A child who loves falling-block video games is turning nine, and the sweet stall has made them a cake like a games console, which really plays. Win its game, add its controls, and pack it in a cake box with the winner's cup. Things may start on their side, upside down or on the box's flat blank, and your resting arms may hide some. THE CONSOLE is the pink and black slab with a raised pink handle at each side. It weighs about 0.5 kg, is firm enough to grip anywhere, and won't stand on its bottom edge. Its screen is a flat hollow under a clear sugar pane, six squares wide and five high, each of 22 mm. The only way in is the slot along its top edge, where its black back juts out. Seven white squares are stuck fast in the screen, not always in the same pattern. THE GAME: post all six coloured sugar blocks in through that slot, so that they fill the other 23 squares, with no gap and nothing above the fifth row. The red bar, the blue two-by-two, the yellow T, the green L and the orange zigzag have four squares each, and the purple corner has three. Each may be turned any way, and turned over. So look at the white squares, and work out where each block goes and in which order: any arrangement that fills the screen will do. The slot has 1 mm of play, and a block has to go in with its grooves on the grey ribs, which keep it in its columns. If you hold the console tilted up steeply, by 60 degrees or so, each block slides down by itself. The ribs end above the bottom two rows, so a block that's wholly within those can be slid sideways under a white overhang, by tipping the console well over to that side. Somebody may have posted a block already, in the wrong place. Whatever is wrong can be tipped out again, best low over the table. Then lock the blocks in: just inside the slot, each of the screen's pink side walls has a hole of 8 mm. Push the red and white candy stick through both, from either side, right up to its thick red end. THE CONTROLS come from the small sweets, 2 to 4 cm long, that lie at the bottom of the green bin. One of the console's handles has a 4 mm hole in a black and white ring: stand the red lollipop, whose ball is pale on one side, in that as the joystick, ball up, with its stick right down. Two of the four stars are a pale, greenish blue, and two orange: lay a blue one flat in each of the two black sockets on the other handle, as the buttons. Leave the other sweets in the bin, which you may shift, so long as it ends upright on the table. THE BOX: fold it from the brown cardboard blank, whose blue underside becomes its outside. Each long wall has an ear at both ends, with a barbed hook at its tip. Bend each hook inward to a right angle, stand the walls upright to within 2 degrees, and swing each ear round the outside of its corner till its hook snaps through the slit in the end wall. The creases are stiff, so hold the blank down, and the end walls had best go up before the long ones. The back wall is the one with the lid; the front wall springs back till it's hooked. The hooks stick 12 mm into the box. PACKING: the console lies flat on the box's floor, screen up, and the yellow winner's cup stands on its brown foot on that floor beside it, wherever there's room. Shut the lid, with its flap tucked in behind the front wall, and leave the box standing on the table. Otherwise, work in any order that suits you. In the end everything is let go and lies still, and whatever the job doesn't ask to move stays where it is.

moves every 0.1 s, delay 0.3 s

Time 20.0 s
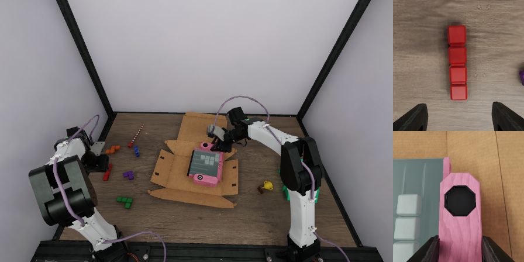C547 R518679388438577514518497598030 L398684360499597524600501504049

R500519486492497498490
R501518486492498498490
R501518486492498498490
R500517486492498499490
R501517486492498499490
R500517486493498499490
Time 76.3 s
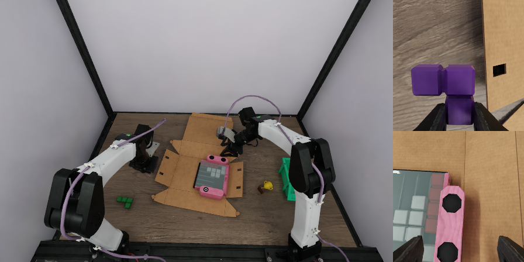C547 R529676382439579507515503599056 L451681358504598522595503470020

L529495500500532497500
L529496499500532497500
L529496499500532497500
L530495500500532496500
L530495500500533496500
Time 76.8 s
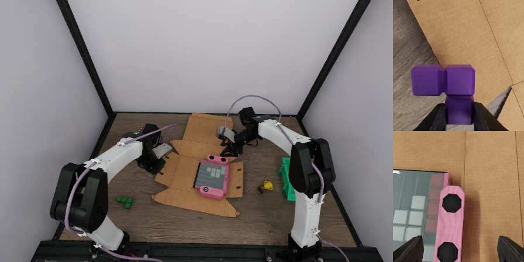C547 R529676382439579507515503599056 L459682358511598518579502439020

L530495499499533496500
L530495498499533496500
L530496497499533496500
L530496495499532496500
L529496495499532497500
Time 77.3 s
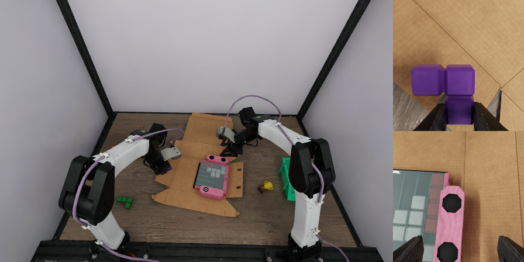C547 R529676382439579507515503599056 L466684359517598512553501415020

L529496495498532497500
L529495495498532496500
L528496494498532496500
L528498493497532496500
L528499492497532497500
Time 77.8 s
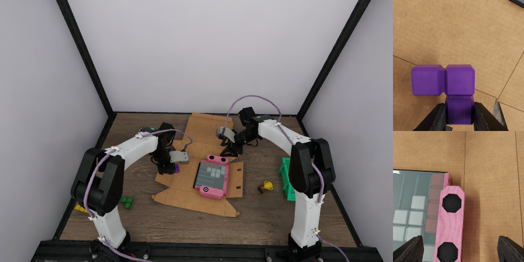C547 R529676382439579507515503599056 L474685359520598505520501402020

L525509492497525497500
L520515491497518496500
L516518491497512496500
L512512492497507496500
L515510491498505496500
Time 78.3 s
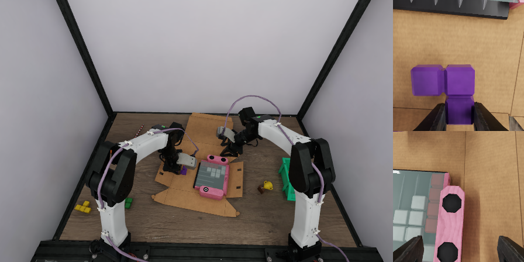C547 R529676382439579507515503599056 L481689359520598497486500401020

L519507491498503496500
L521506490498503496500
L518504491498502496500
L515504491497500497500
L514504491497499497500
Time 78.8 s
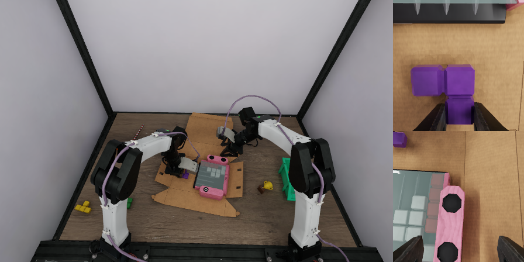C547 R529676382439579507515503599056 L484694359520598496479500402020

L516504491496499497500
L516505490496499497500
L515504490496499497500
L512502492496499497500
L510500492496498497500
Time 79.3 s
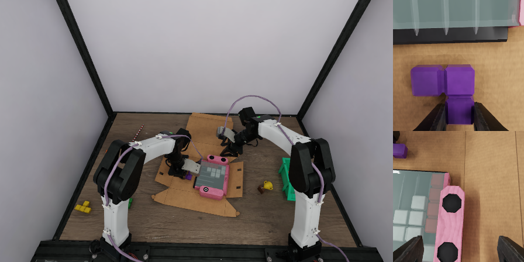C547 R529676382439579507515503599056 L487695358521598496477501403020

L508500492496498497500
L508500492496499497500
L508500492496499497500
L508499491496499498500
L508500491496499498500
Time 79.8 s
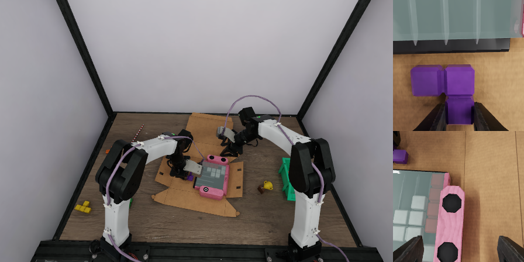C547 R529676382439579507515503599056 L488696358521598497477502403020

L508500491496499498500
L507499491496499498500
L507499492496499498500
L507500492496499498500
L507500492496499498500
L507500492496499498500
L507499492496499498500
L507499492496499498500
L506499492496499498500
L505499493496499498500
L505499493497499498500
L505499493497499498500
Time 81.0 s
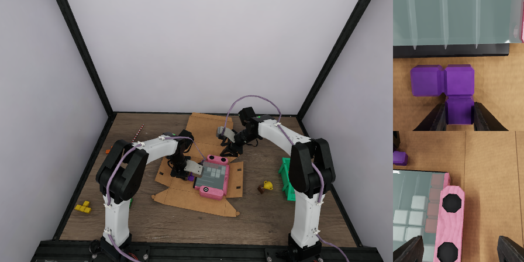C547 R529676382439579507515503599056 L489697357521598496477501403020

L505499493497500498500
L505499493497500498500
L505499493497500498500
L505499494497500498500
L505499493497500498500
L505499493497500498500
L505499494497500498500
L505499494497500498500
L505499493497500498500
L505499494497500498500
L505499494497500498500
L505499494497500498500
L505498494497500498500
L506497494497500498500
L506497494497500498500
L505497495497500499500
L504497495
L504497496
L504497497
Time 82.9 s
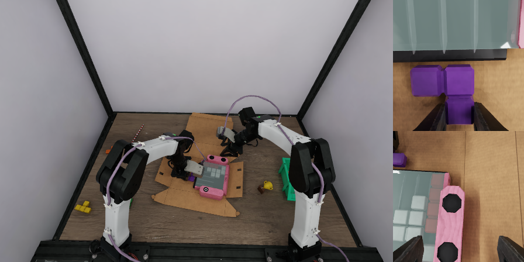C547 R529676382439579507515503599056 L490697357522597495477501403020

L504496498
L504496498
L504496498
L504496498
L504496498
L504496498
L503496499
L502497500
L501498500
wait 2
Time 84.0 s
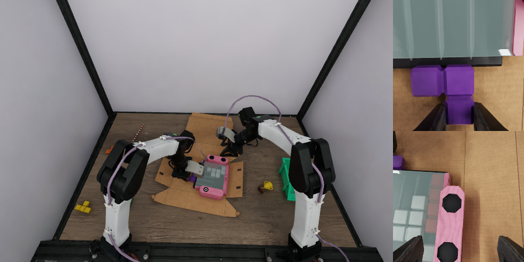C547 R529676382439579507515503599056 L491696356523597494477499403020

L498499502
L497499503500499500500
L497498503
L498499503
L498499502
L498499502
L498499502
L498499502
L498499502
L498499502
L498499502
L498499502
L498499502
L499499502
L499499502
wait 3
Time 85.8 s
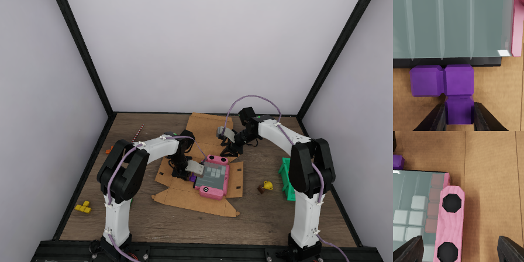C547 R529676382439579507515503599056 L491696356523597493478499403020

hold
L505502499
L510503497501501500500
L514503496
L517503495
L517502496
L515502497
L514501498
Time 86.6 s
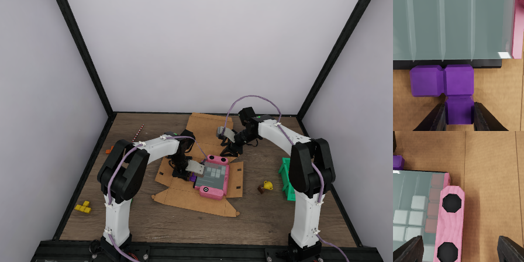C547 R529676382439579507515503599056 L492696356523597493478498402020

L516501497
L518501496
L516501497
L514501498
L512501500
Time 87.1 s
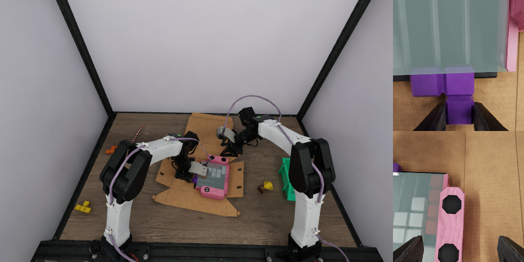C547 R529676382439579507515503599056 L494696354522597493478497402020

L511501500
L511501500
L511501500
L511501500
L511501500
L510501500
L509501501
L506501502
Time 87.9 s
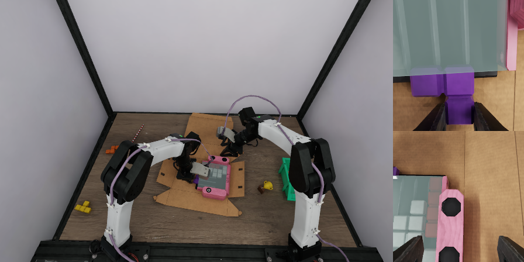C547 R529676382439579507515503599056 L495696353521597492479497402020

L504501502
L503501503
L503501503
L503501503
L503501502
L503501503
L503501502
L503501502
L503501503
L503501503
L503501502
L503501502
L503501502
L503501502
L503501502
L495501504501498498500
L488500505501496498500
L480499505501494498500
L475498504502493498500
L472493505505493497500
L471488504507494498500
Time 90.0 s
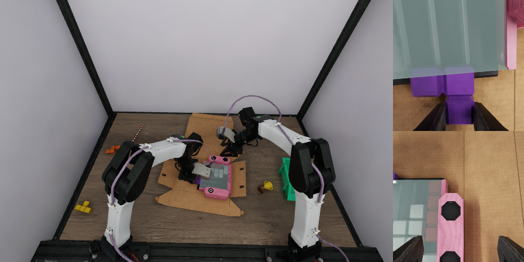C547 R529676382439579507515503599056 L497696353522597493478498402020

L482489500505497500500
L492491498503499501500
L497497497
L496500496499499503500
L497501496498499504500
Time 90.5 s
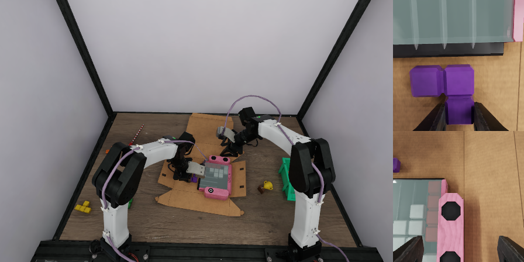C547 R529676382439579507515503599056 L493695355528596498484503401020

L497502497497498505500
L498503498496498505500
L497504497496498506500
L493503495496498506500
L491501494497499505500
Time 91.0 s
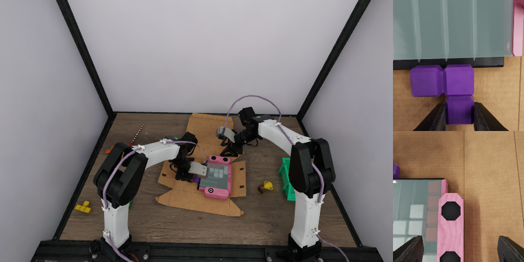C547 R529676382439579507515503599056 L496695355528596498483503402020

L490500495498499505500
L488499496498499505500
L488499496498499505500
L488499496498499505500
L488498496498499505500
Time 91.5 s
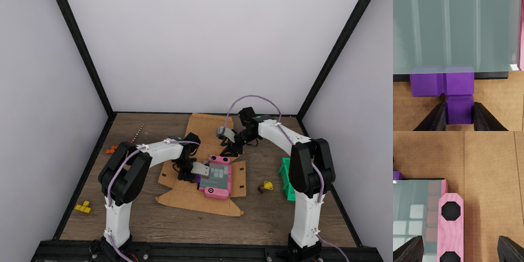C547 R529676382439579507515503599056 L497697354527596496483501401020

L488499496498499505500
L490498498499499504500
L490499498499499504500
L490499498499499503500
L490499498499499503500
L491499498499499503500
L491499498499499503500
L491499498499499503500
L491499498499499503500
L491499498499499503500
L491499498499499503500
L491499498499499503500
L491499498499499503500
L491499498499499503500
L492499498499499503500
L493499499
L495499500
L496498501
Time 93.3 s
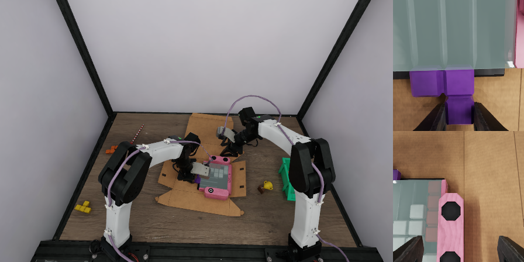C547 R529676382439579507515503599056 L497697354526597495483500401020

L497498501
L497498502
L497498502
L497498502
L498498502
L497498502
L490492504502499500500
L483487506504499499500
L479488506505499498500
L478489505507500496500
L488496499505501498500
